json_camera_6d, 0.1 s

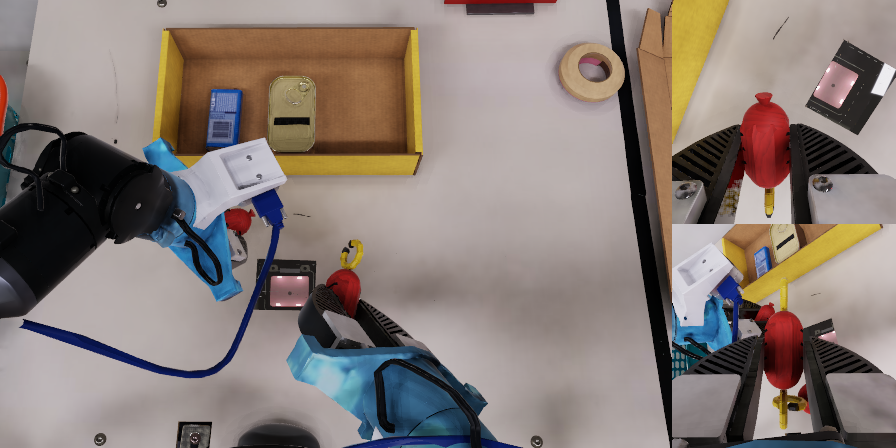R 5 70 480, -37 -41 83, 78 35 52, 27. L -120 5 639, 18 13 98, 46 87 -20, 27. Camera 834, -1 -27 -96
{"right": {"position": [0.005, 0.070, 0.480], "rotation": [0.502, -0.843, -0.193, 0.780, 0.345, 0.522], "gripper": 0.027}, "left": {"position": [-0.120, 0.005, 0.639], "rotation": [0.870, -0.483, -0.095, 0.459, 0.866, -0.197], "gripper": 0.027}}

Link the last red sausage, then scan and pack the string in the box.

{"right": {"position": [0.005, 0.070, 0.480], "rotation": [0.502, -0.843, -0.193, 0.780, 0.345, 0.522], "gripper": 0.000}, "left": {"position": [-0.100, -0.010, 0.624], "rotation": [0.652, -0.747, -0.131, 0.713, 0.663, -0.229], "gripper": 0.000}}
